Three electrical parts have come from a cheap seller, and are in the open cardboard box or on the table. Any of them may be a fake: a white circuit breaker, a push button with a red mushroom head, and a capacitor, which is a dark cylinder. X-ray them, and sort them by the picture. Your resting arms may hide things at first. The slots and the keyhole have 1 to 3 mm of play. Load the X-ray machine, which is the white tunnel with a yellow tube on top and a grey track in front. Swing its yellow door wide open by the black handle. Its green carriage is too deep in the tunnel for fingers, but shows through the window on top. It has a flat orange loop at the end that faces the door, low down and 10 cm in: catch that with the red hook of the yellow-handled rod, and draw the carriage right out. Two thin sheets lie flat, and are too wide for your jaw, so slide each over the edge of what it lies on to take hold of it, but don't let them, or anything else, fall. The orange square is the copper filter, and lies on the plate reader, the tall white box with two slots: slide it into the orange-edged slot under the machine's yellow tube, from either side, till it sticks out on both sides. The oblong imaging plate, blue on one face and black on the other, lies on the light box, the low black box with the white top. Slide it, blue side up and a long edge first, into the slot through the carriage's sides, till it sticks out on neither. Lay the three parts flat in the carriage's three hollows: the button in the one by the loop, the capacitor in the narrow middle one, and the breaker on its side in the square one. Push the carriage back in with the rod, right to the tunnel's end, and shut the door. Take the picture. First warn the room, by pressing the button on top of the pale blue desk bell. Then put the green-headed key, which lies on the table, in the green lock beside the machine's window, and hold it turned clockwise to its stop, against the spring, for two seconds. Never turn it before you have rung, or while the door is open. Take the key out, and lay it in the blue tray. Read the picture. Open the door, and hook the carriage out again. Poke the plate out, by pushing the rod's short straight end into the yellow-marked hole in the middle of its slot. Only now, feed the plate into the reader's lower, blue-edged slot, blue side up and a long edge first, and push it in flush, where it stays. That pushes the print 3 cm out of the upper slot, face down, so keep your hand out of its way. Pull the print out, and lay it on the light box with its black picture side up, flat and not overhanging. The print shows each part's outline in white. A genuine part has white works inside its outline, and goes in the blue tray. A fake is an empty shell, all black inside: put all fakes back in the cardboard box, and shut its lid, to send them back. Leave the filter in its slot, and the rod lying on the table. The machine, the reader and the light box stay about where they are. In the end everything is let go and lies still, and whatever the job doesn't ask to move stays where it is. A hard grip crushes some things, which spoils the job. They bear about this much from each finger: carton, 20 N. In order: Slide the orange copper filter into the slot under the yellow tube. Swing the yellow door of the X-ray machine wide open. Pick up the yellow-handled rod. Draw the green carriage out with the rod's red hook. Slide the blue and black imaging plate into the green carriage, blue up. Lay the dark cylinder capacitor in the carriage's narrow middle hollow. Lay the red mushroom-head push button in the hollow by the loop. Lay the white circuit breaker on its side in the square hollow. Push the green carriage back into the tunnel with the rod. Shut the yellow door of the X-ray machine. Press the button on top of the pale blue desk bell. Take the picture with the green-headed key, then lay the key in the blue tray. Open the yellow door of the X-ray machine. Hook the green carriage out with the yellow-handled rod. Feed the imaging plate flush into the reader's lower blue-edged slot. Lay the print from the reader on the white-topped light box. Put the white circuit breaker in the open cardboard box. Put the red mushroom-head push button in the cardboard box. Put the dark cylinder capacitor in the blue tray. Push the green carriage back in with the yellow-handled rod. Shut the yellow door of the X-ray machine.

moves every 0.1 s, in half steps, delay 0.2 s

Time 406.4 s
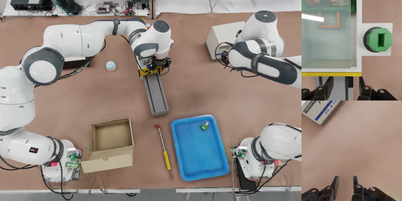C570 R600708368503600499579497439027e624593262 L511735381499600500597501522046e406634332

R500482502502506508500 L504502504500500498460
R500482504502506506500 L498494504500500498460
R502484502502504504500 L496492502500502500460
R502488502 L494492500500502500471
R502494500 L498494498500502498486
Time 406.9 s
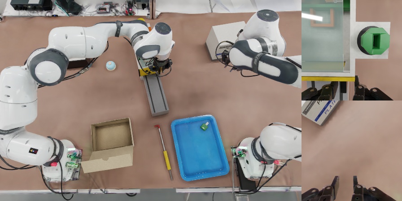C570 R600707369501600500577499436027e624593261 L512737382499600500597501523015e408636333

L502494500500502496490
R500504498 L502494500500502496490
R500506500 L502494500500502496490
R500506500 L502494500
R500506500 L502494500
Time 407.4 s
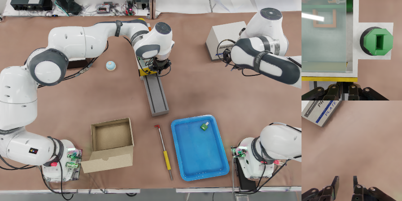C570 R601705369501600500577500436027e624594260 L512737382499600499597501523011e407636333

R500504500 L502494500
R500504500 L502494500
R500504500 L502494500
R500504500 L502494500
R500504500 L502494500
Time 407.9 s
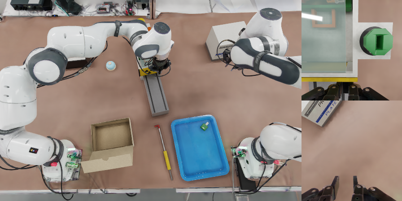C570 R601706369501600500577500437027e624594260 L512737382500600499597500523011e407636333

L502494500
L502494500
L502494500
L502494500
L502494500
L502494500
L502494500
L502494500
L502494500
L502494500
L502494496500502500490
L502494492500506500490
L502494482500516500490
L500494470500526500490
L498494458500538500490
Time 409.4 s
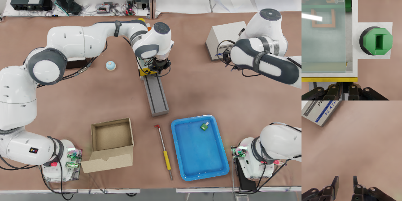C570 R601706369501600500577500437027e624594260 L512737381500600499598500521011e406635333

L496494450500546500490
L492494442500554500490
L488494436500560500490
L478494430502568500490
L470494426502574500490
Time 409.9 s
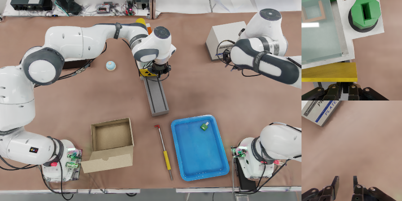C570 R601706369501600500577500437027e624594260 L511737374500600499600500495011e404632332

L458494422502582500490
L448494420502588500490
L430494422502598500490
L418494424502604500490
L402494433502610500490
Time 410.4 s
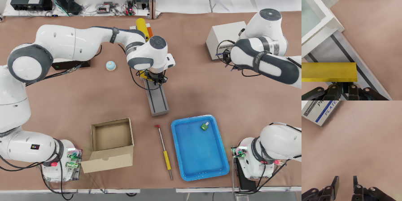C570 R601706369501600500577500437027e624594260 L504737360499600499586500448011e396626331

L390494443502614498490
L380494461502618498490
L372494477502620500490
L372494499502620500490
L374494515502618500490
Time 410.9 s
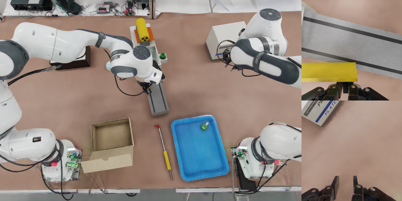C570 R601706369501600500577500437027e624594260 L485737351500600499531499405011e379620330

L384494533502614500490
L392494545502610500490e390514495
L406494557500602500490
L418494564500596500490
L434494568500588500490
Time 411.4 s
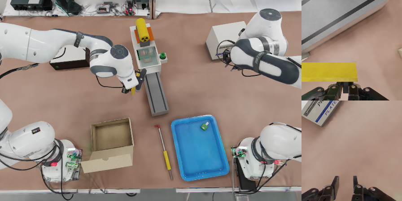C570 R601706369501600500577500437027e624594260 L463737356499600500459500409011e362619328

L444494568500582500490
L456494566498574502490
L464494564498568502490
L472494560498562504490
L478494558498556504490
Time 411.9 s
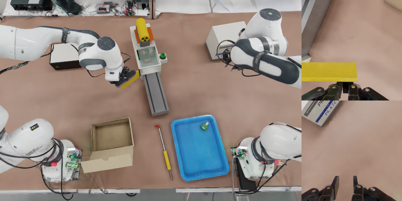C570 R601706369501600500577500437027e624594260 L454737368501600501419502442011e352622328

L484494552498548504490
L488494546498544504490
L492494536498534504490
L494494530498526504490
L494494520498516504490
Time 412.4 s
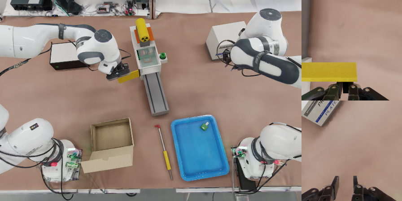C570 R601706369501600500577500437027e624594260 L451737377502600501405502468011e348627331

L496494514498510504490
L496494510498506506490
L496494510498504506490
L496494508498504506490
L496494508498504504490
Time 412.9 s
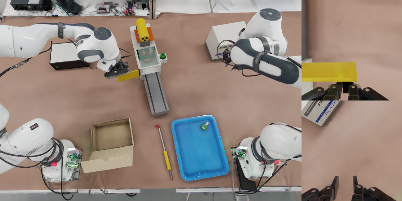C570 R601706369501600500577500437027e624594260 L451737378502600501404502473011e347629332

L496494506498502504536
L496494504498500502536
L496494502500500502536
L492504498500500502524
L488518492498500502512
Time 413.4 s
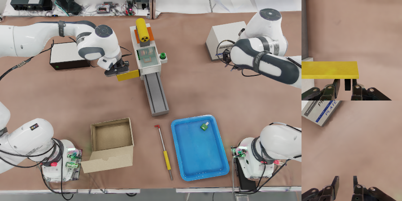C570 R600706369501600500577500437027e624594260 L452735380501600501403501475034e347632334

L488522490
L490520490
L494516490
L500508492
L504502496
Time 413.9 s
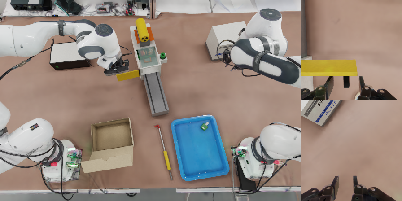C570 R600706369501600500577500437027e624594260 L450736380499600500403499475046e347632334

L504498500
L504498502
hold
hold
hold
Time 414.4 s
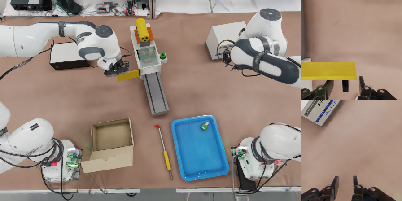C570 R600706369501600500577500437027e624594260 L451737379500600499403500475046e346632334

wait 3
L498490500
L498482500
L498458500
L498436498
L498414494500498502500
L494402486498496506500
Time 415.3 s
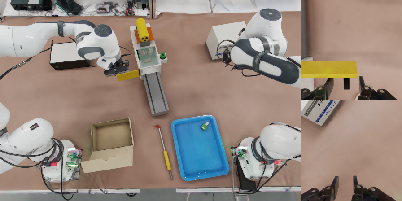C570 R600706369501600500577500437027e624594260 L452734380502600501403502475046e346632333

L502408468496484508514
L508418454496474510514
L524442428494452512513
L537460404494434514500
L547480384494420518500
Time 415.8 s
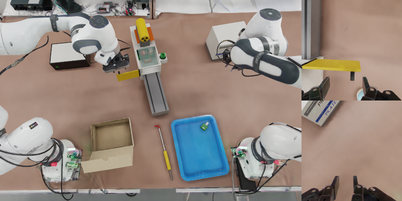C570 R600706369501600500577500437027e624594260 L455720375505600498406504465060e345628330

L557492372494414520500
L565500370498408520500
L569502372500406518500
L569504376504404518500
L567508380504402520500
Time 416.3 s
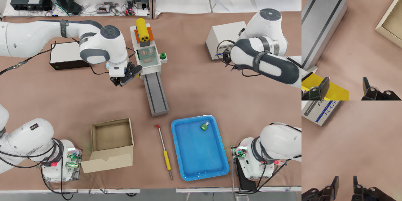C570 R600706369501600500577500437027e624594260 L467719350501600492437494423060e355620327

L567512384506400520500
L569514386508400520500
L571512388512400518500
L573512388514400518500
L573512390516400516500
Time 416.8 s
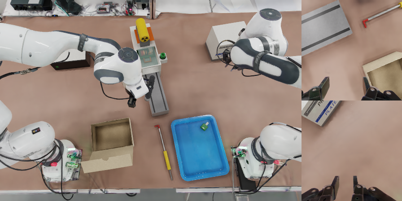C570 R600706369501600500577500437027e624594260 L480723325498599489494488401060e371611321

L575512390518400514500
L575508394518402512500
L575506396518404510500
L577502400518406508500
L579498402516408506500
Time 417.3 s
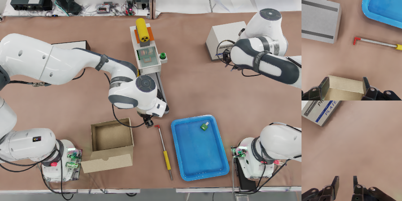C570 R600706369501600500577500437027e624594260 L492728301495599491553495415060e390606310

L579498402514410504500
L577498402512410502500
L575500400512412500500
L575502398510412498500
L573506398508414498500
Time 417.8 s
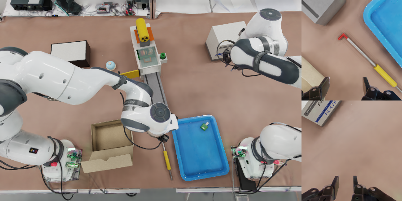C570 R600706369501600500577500437027e624594260 L505732281496600496590502457060e404606301

L573512398506416496500
L569524406504424496500
L567536412502432496500
L556550430500450498500
L548558446500462500500
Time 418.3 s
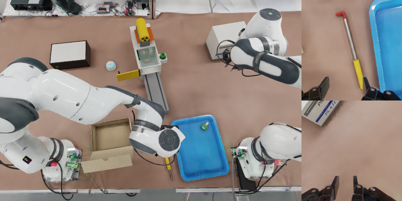C570 R600706369501600500577500437027e624594260 L515735264500600500600500506060e415608294

L538556466498476500500
L530548480498486500500
L524530488498492500500
L520514492
L520504492
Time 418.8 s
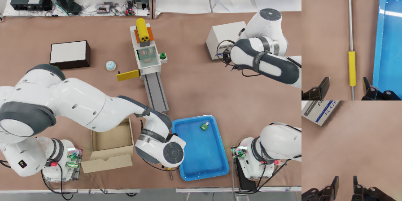C570 R600706369501600500577500437027e624594260 L518744258500600499598500520060e422613293

L520498490
L518498490
L514500490
L508504492
L502506498
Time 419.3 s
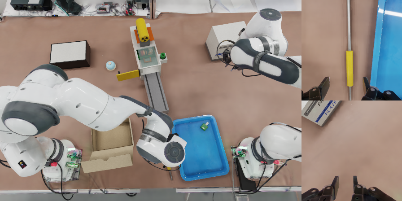C570 R600706369501600500577500437027e624594260 L521744258501600499598499522060e424614293

L498504502
L496502506
L496498504
L498498502
L498496502
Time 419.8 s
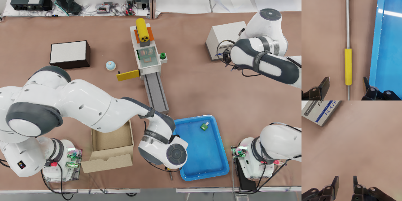C570 R600706369501600500577500437027e624594260 L521745257500600499597500522060e425615293

L498496500
L498496500
L498496500
L498496500
L498496500
L496502500
L496510500
L496524500500502500486
L496540498500502500486
L496558498500502500487
L496570494
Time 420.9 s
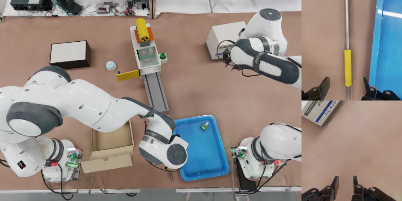C570 R600706369501600500577500437027e624594260 L521745258500600500598500521046e426616293

L500574490
L504572488
L508564490
L510554490
L512544492
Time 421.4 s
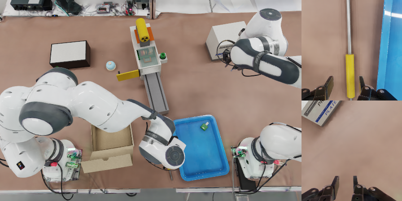C570 R600706369501600500577500437027e624594260 L519756258499600501598501520046e430620295

L514536492
L514528492
L512522492
L512516492
L510514492
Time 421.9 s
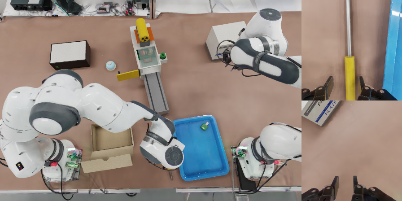C570 R600706369501600500577500437027e624594260 L519761258499600501598501520046e432624295

L510512492
L510512492
L510512492
L510512494
L508510494
L506508496
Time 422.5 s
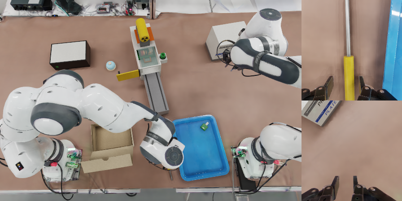C570 R600706369501600500577500437027e624594260 L520762258500600501598500521046e433624295

L504504498498498500460
L502500500500500500460
L502498500500500500460
L500498500500500500471
L498498500500500500482
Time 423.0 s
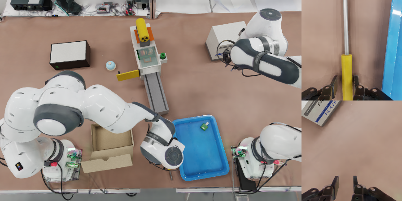C570 R600706369501600500577500437027e624594260 L521763257500600500598500521018e434625295

L498498500500500500482
L498498500500500500482
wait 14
L498492500
L498486500
L498466500
L498448502
L496412508
L490386516
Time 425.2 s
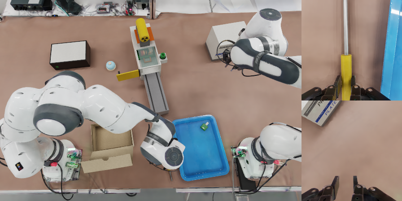C570 R601706369501600500577500437027e624594260 L522762256501600499598499521018e432623295

L482362544498500496490
L476350570498502490490
L465366620496500478490
L459386658496500470490
L455422692498500462490
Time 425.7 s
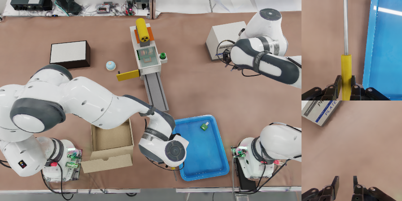C570 R601706369501600500577500437027e624594260 L525740261508600496597493523018e421614297

L453450708500498460490
L455474710506498460490
L461486704508498460490
L467496686510498464490
L473502674512498468490
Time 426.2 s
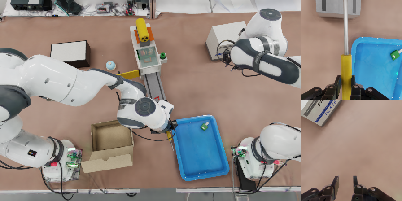C570 R601706369501600500577500437027e624594260 L520729299534594496591468525018e402605301

L479510646514500476490
L485518618510502482490
L496518576506504490490
L504520546502506494490
L510512524500506496490
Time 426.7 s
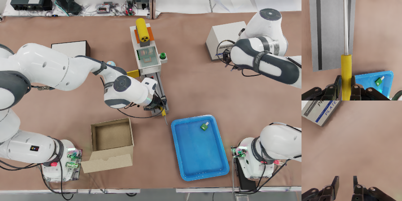C570 R601706369501600500577500437027e624594260 L514731327547588504585453526018e396605307

L514506516500506496490
L516500514502506496490
L516498514502504496490
L514498514502504496490
L514500514
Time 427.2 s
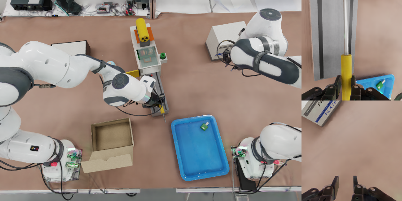C570 R601706369501600500577500437027e624594260 L513733328548588503585453525018e396607309

L512502512
L510504508
L508504502
L506502498
L504500496
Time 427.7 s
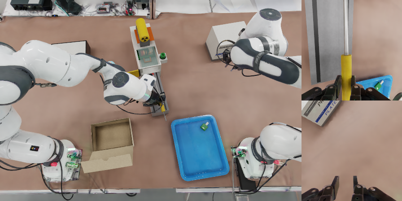C570 R601706369501600500577500437027e624594260 L515733330549587503584452523018e396608311

hold
hold
L496496502
L496498502
L496498502
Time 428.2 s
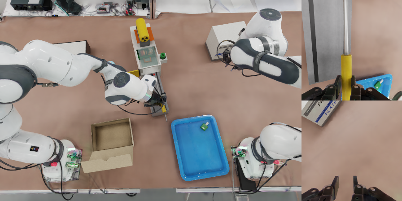C570 R601706369501600500577500437027e624594260 L516733330549587503584451523018e396608312

L496498502
L496498502
L496496500
L496496500
L494496508
L494498516
L490498536
L484498554
L480500572
L478502580500500502490
L482506578
L488508576
L492510568496502502490
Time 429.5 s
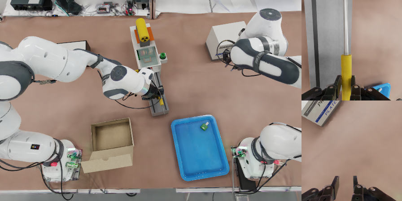C570 R601706369501600500577500437027e624594260 L511732343549587507584451523018e393609314

L496510564
L498510554494502500490
L500508546494502500490
L500508536492502500490
L502508530492504500490
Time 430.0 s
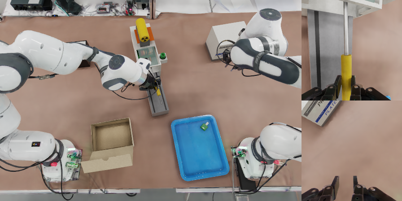C570 R601706369501600500577500437027e624594260 L508733356548587508584451523018e390612319

L502506520492504500490
L504506514494504498490
L506504506494502498490
L506504500494502500490
L506504498494502500490
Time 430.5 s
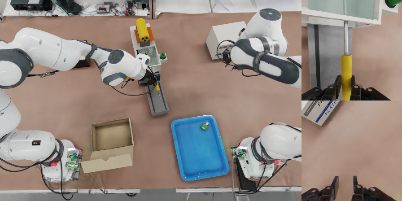C570 R601706369501600500577500437027e624594260 L508733361548587508584451523018e388614322

L506504496494502500490
L506504496494502500490
L506504496494502500490
L504504496494502500490
L504504498
hold
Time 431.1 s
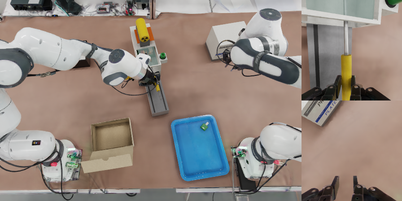C570 R601706369501600500577499437027e624594260 L508733360548587507585452523018e387614323

hold
hold
hold
hold
hold
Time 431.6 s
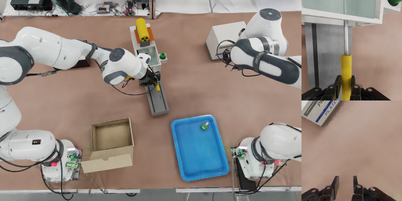C570 R601706369501600500577499437027e624594260 L509734360549587505584452524018e386616325

L496498500
L496498502
L496498502
L496500502
L496502502
L496504504500500500490
L496508504
L496514506
L496520506498502500490
L496526504
L500530502
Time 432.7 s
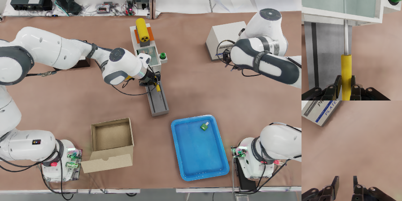C570 R601706369501600500577499437027e624594260 L508734361548587505584452524018e386616325

L504530502
L506530500
L510526500
L512522500
L512516500
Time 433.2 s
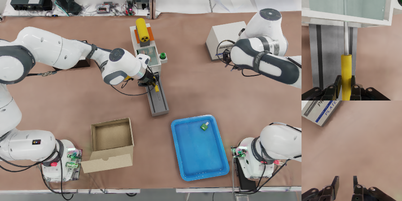C570 R601706369501600500577499437027e624594260 L507737361547588503585453523018e386617326

L512514500
L512512502
L512512502
L512510502
L512506500
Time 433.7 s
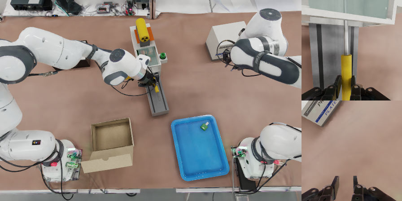C570 R601706369501600500577499437027e624594260 L507739361547588503585453523018e387618327

L508502498
L504502494
L502500486
L502500480
L504500472
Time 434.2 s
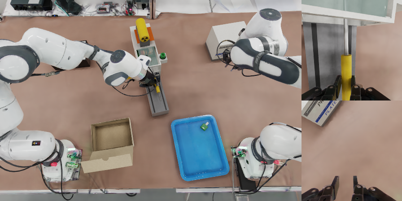C570 R601706369501600500577499437027e624594260 L509739361549587503585451522018e388619328

L502500466
L502500456
L498498448
L498496434
L500494418
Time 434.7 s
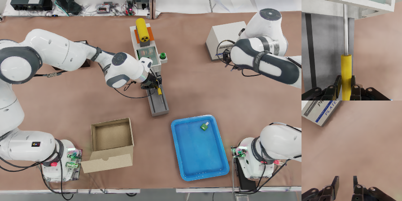C570 R601706369501600500577499437027e624594260 L511740357550587503584451523018e391619327

L499492406
L497488402504498506490
L495484400504496506490
L493482404506496506490
L493482406506496504490
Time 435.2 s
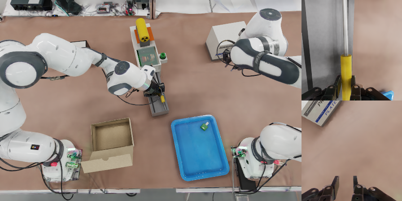C570 R601706369501600500577499437027e624594260 L516742343551586501584450523018e397617322

L491480410506496504490
L491480412504496504490
L491478412504496504490
L491478414504496504490
L493476414504494502490
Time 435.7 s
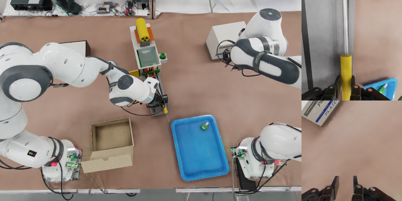C570 R601706369501600500577499437027e624594260 L519742327550587501584451522018e406613313

L493476414504494502490
L495474414502494502490
L495474414502494502490
L494472416502494502490
L494472418502492500490
